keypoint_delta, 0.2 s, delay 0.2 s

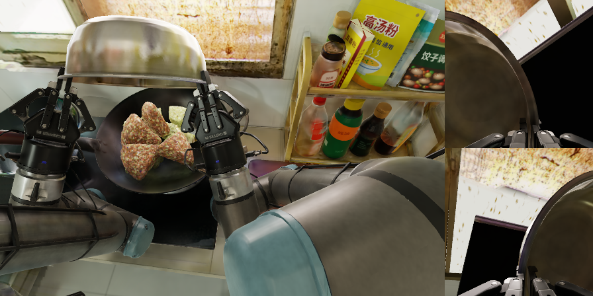R -54 321 377, -23 -62 75, -93 37 2, 8. L -283 290 366, 33 -61 72, -81 -57 -11, 8. Camera 762, -5 82 58, 100 6 0

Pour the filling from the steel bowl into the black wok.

R504490493496515511511509511 L504489500511516509498508505
